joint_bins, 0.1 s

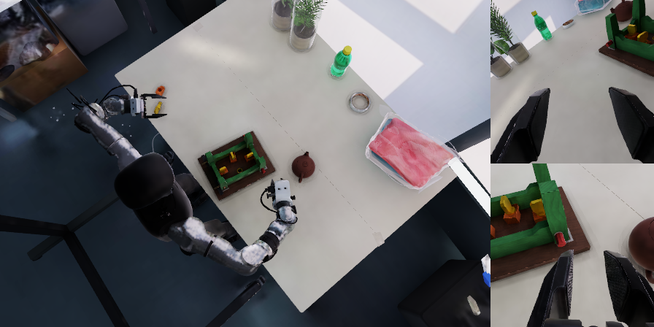R joints -61 -76 83 15 74 -9 43, 338 -154 100, 44 75 -50, 86 -51 0, 27. L joints 95 98 17 9 -80 -87 -32, 177 295 168, 83 -52 -20, -56 -74 -38, 54. Camera 107 -282 1257, 15 21 -97, 79 -61 -1

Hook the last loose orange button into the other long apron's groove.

128 128 128 128 128 128 128 85 141 113 146 107 130 155 136 167
